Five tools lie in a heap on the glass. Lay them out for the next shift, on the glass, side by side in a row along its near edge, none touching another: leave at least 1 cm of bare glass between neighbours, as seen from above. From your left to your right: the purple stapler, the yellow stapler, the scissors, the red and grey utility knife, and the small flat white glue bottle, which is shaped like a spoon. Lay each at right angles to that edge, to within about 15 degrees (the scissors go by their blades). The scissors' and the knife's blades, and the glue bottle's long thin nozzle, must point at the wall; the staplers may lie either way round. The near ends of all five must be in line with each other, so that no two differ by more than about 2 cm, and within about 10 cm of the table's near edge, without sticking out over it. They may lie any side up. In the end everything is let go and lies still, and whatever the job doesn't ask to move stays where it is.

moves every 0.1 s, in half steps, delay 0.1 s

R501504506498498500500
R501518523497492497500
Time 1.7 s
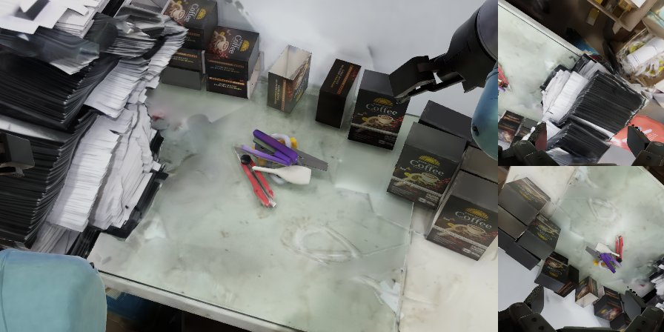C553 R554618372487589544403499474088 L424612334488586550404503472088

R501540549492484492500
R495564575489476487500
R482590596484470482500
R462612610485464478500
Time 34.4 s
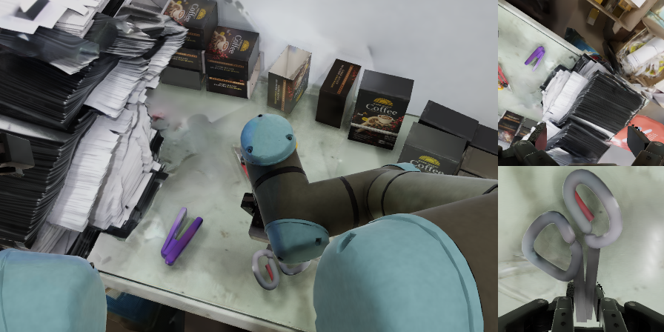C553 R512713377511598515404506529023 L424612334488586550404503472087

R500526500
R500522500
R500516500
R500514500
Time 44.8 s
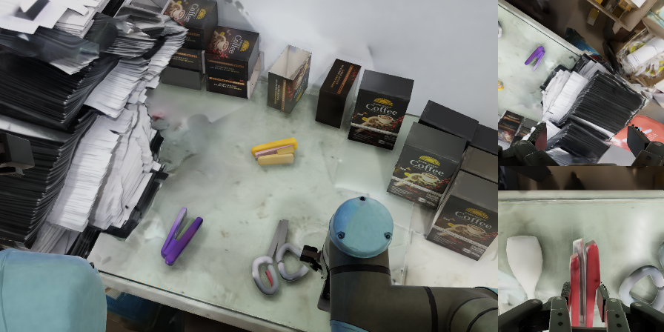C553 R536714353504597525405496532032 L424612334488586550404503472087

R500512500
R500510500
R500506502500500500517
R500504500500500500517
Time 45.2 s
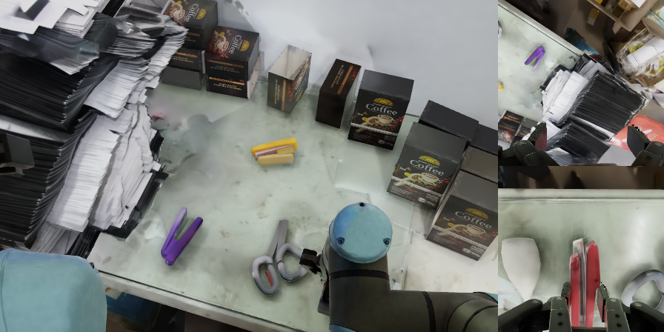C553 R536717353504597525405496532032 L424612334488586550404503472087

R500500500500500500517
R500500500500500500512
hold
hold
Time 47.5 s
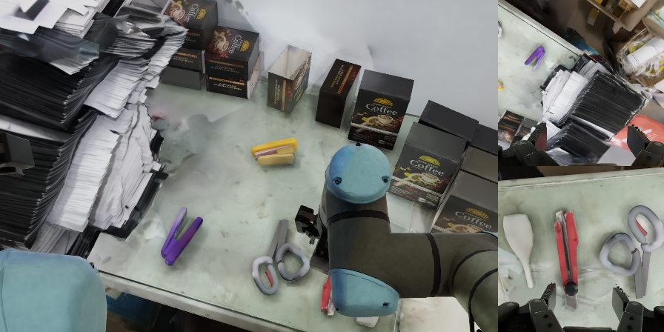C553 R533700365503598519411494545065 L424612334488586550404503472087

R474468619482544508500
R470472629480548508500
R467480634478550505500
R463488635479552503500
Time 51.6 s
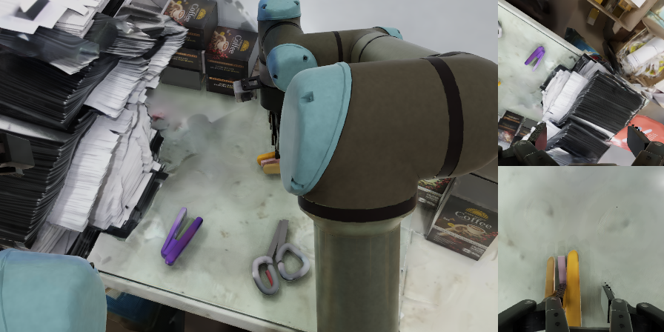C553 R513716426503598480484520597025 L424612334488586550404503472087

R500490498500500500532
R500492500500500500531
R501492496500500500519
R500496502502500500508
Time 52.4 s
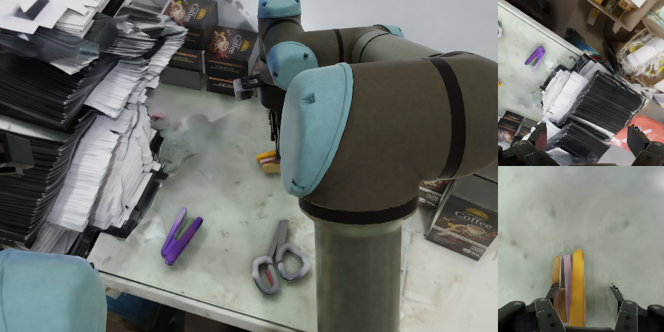C553 R513715426503598480484520597057 L424612334488586550404503472087

hold
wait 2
R500490502500500500486
R499478504500500500486
R505468497498504500508
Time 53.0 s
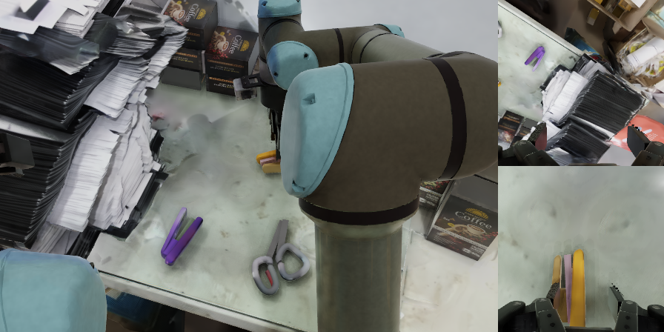C553 R513714426503598480484520597050 L424612334488586550404503472087

R509464490500508500521
R509476488500506500522
R506488491500502500510
R503500495
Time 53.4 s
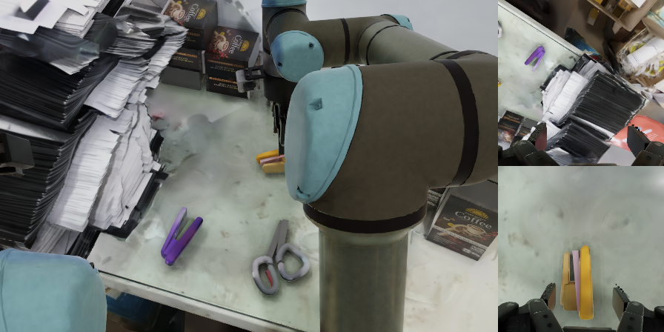C553 R514709425502598480487520597065 L424612334488586550404503472087

R504498493
R503498495
R503498497
R503500497
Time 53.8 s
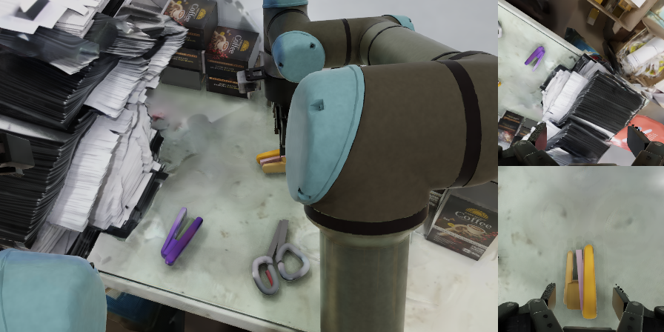C553 R514708424502598480487520597065 L424612334488586550404503472087

R503498495
R505498495
R505498495
R503498497
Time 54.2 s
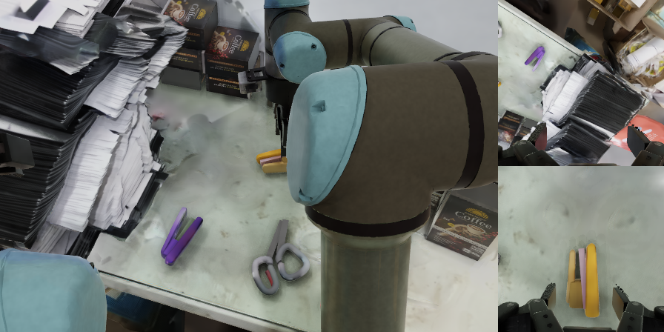C553 R515708423502598480487520597065 L424612334488586550404503472087

R503498497
R503498497
R503500497
hold
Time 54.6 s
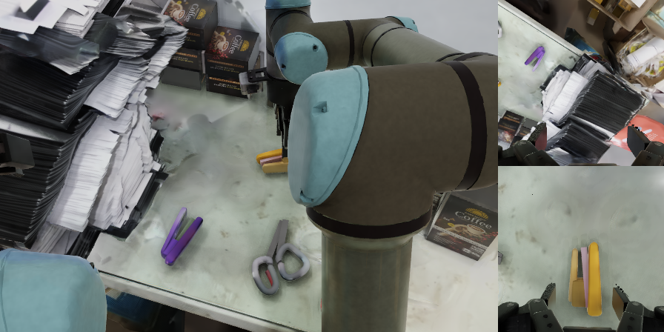C553 R515708422502598480487520597065 L424612334488586550404503472087

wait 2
R500512498
R501524496
R499528496
R499530496500498500500
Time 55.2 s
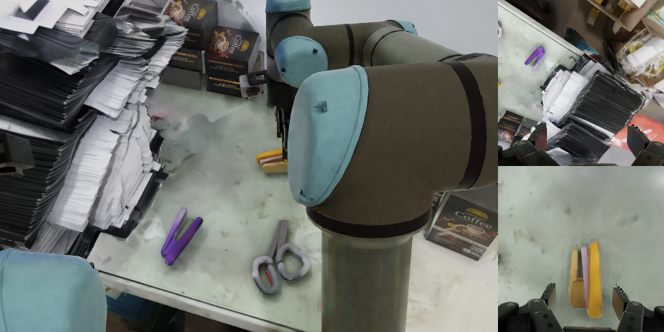C553 R515710422502598480487520597065 L424612334488586550404503472087

R499532496
R499530496
R499524496
R499520496
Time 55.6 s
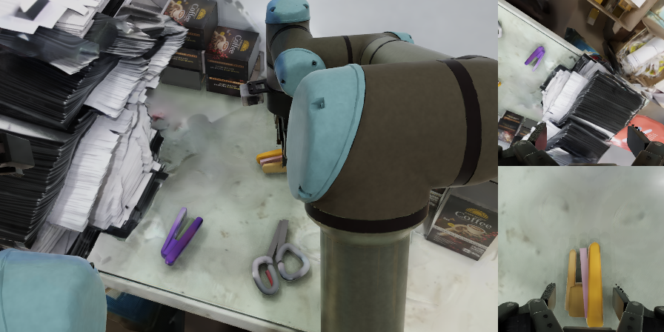C553 R515715421503598480486520597065 L424612334488586550404503472087

R499518496
R499516496
R499510498
R499508498
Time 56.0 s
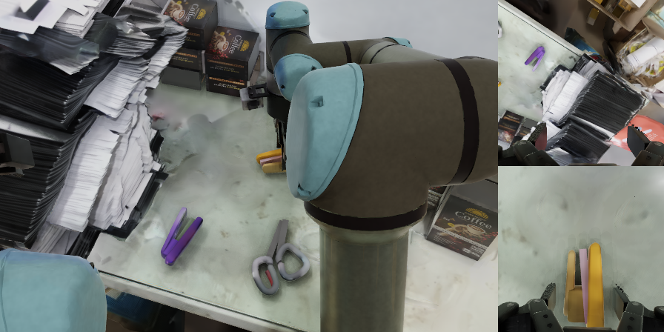C553 R516717421503598480486520597065 L424612334488586550404503472087

R499506498500500500460
R499504498500500500460
R499504498500500500460
R498502500500500500460
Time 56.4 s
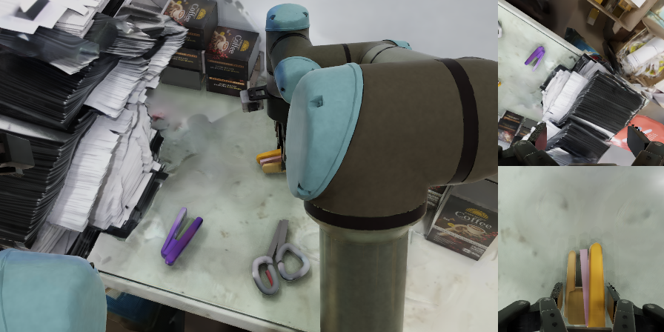C553 R516717421503598481486520597047 L424612334488586550404503472087

R498502500500500500460
R498502500500500500460
R500502500500500500460
hold
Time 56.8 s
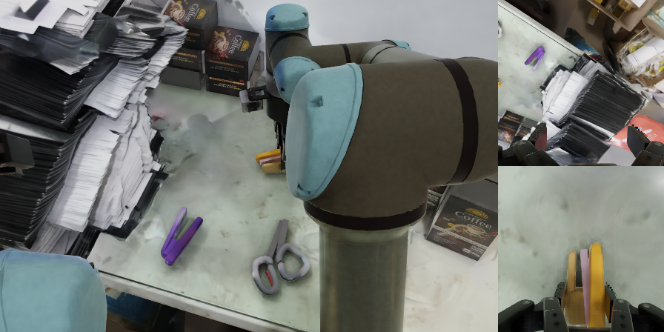C553 R515717421503598481486520597044 L424612334488586550404503472087

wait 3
R500490500
R500480500
R500456500
R500438502
R494430490
R487436478
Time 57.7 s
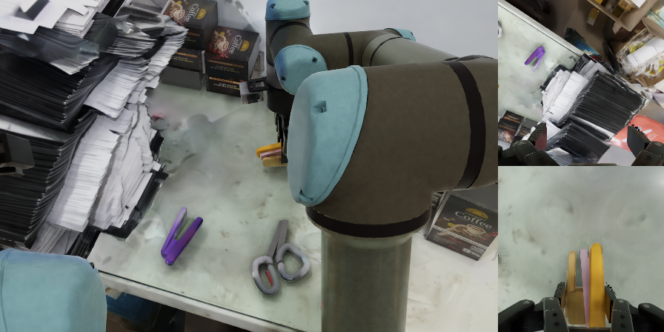C553 R515709420503598480486520597044 L424612334488586550404503472087

R488460481
R494482490
hold
hold
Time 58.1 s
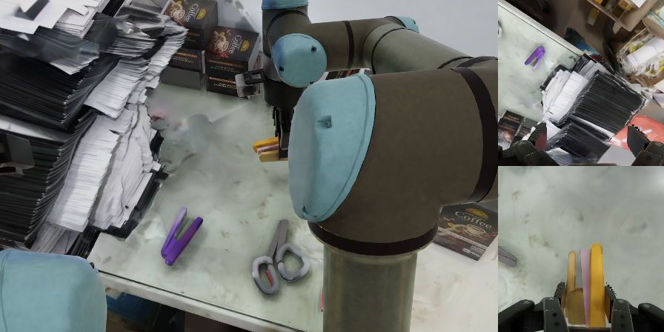C553 R514704418503598480486520597044 L424612334488586550404503472087

R495498495500496500490
R479502477502482500490
R458506451501464502490
R437510426501446502490
R428512405499432504490
R423514388500422502490
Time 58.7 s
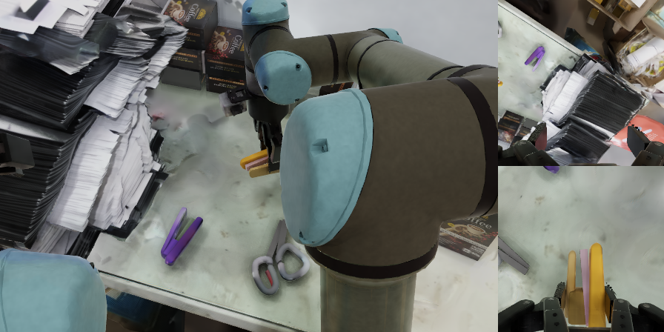C553 R504706406507598482458519589044 L424612334488586550404503472087

R426514378497418503490
R431516373497416503490
R441516373497418503490
R453516382498424501490
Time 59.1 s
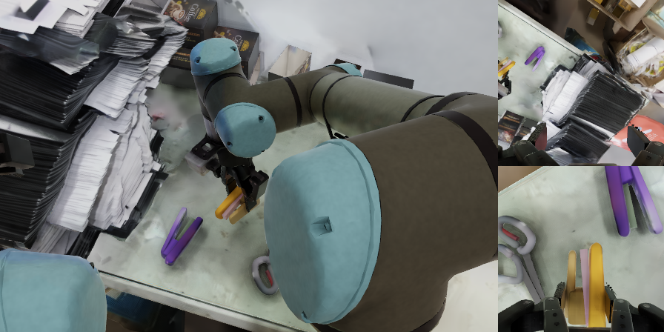C553 R491709383513598486419519555044 L424612334488586550404503472087

R466512400498436501490
R477510421498450501490
R487506450498468501490
R495504478500486500490
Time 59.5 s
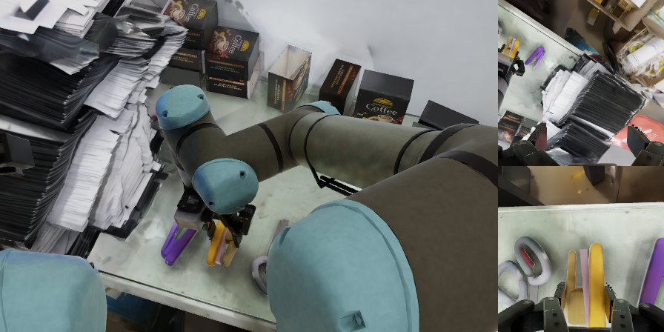C553 R486711367516598489405519525044 L424612334488586550404503472087

hold
hold
hold
hold
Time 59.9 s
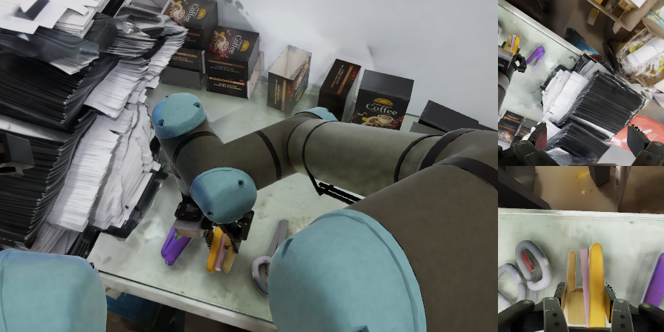C553 R486711367517598489405519524044 L424612334488586550404503472087

R500510502
R498520501
R500526500
R500522498
R500516498
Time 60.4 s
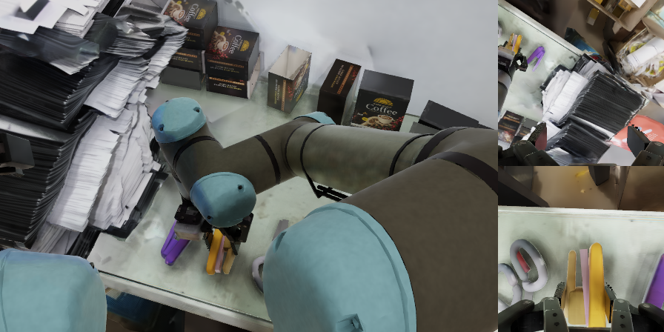C553 R486714367516598490405518524044 L424612334488586550404503472087

R500514500
R500508500498500500517
R500506500498500500517
R500502500500500500517
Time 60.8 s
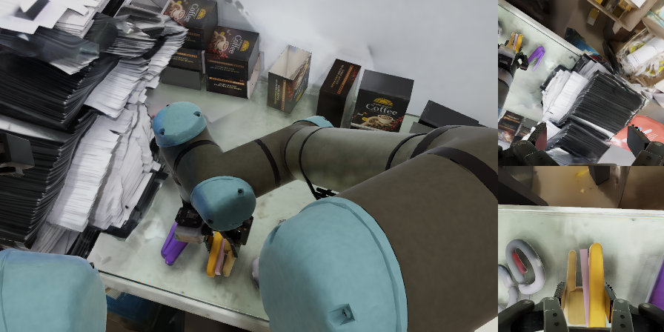C553 R486715367517598489405519524046 L424612334488586550404503472087

R502502500500500500514
hold
hold
hold
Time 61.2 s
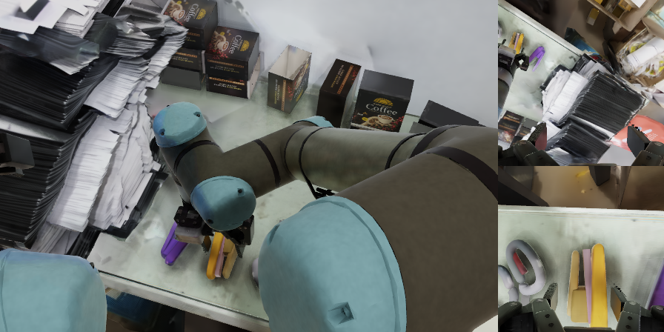C553 R486716366517598489405519523061 L424612334488586550404503472087

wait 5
R493470503
R488440506
R517404506500500500527
R549394503500500500527
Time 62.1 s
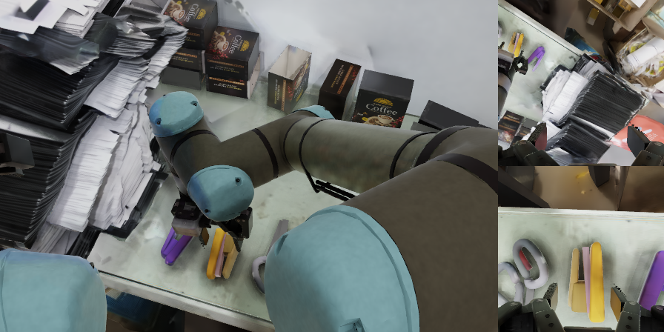C553 R485707367517598489405519523061 L424612334488586550404503472087

R547426501500500500527
R521470499500500500515
hold
hold
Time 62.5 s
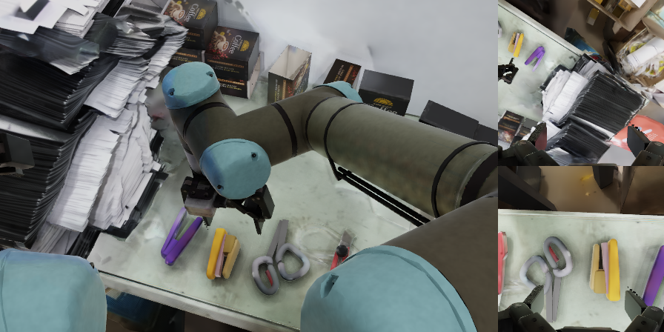C553 R491698368517598489405519524088 L424612334488586550404503472087

hold
R514496503
R552480514501500504500
R605460524502502511500
R652444525505502515500
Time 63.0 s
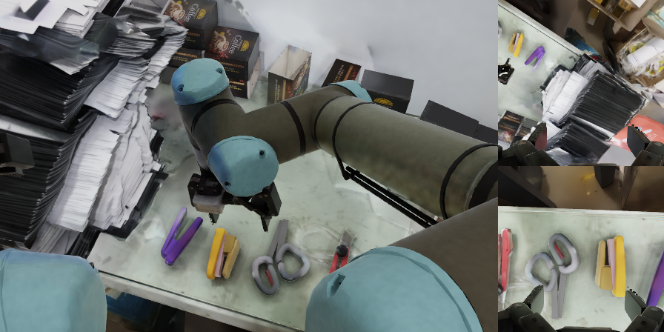C553 R500695370514598489404516524088 L424612334488586550404503472087

R676440518506502518500
R684442502509500516500
R676452485511500515500
R652462474512500511500
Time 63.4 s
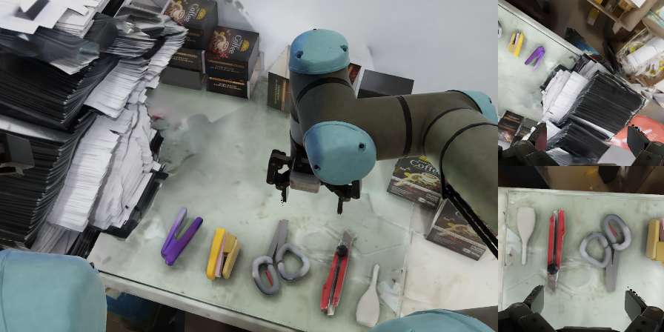C553 R528686372505600493403506525088 L424612334488586550404503472087

R615474471513500507500
R570484479507500504500
R531494491
R507500497
